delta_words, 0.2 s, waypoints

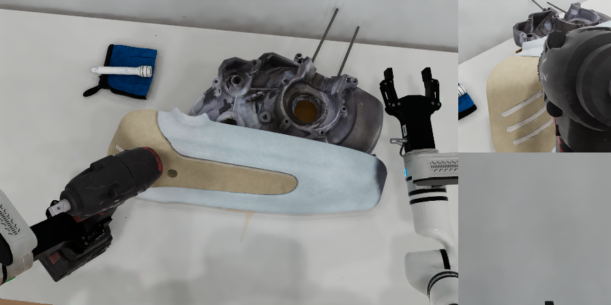R 310 770 363, -6 -2 100, 99 10 6, 62. L -217 782 126, 53 71 47, 64 4 -77, 33. Camera 934, 0 96 28, 100 0 0

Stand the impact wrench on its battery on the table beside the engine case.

L left 23 up 7 away 18 tipaway 3 ccw 6 tipright 3 close 33
